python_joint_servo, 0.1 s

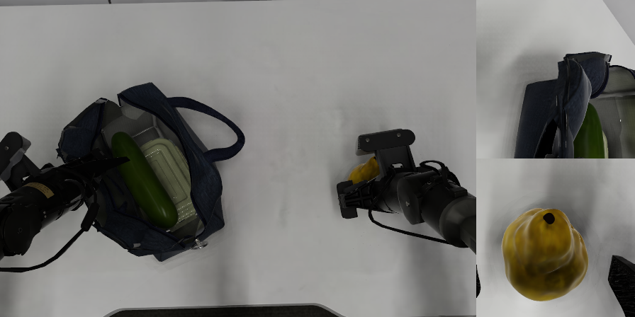R joints 13 96 -39 -1 17 2, 311 -243 48, 34 7 -94, 19 -98 0, 98. L joints -16 76 -34 -19 10 -38, 315 188 134, 60 -26 -76, 42 -71 57, 11. Camera 11 -22 940, 37 0 -93, -1 -100 0
right.servo_j([0.225, 1.669, -0.683, -0.023, 0.300, 0.029])
right.gripper.move(0.098)
left.servo_j([-0.274, 1.335, -0.594, -0.328, 0.169, -0.657])
left.gripper.move(0.011)

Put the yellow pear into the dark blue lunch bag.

right.servo_j([0.225, 1.706, -0.681, -0.041, 0.261, 0.046])
left.gripper.move(0.000)
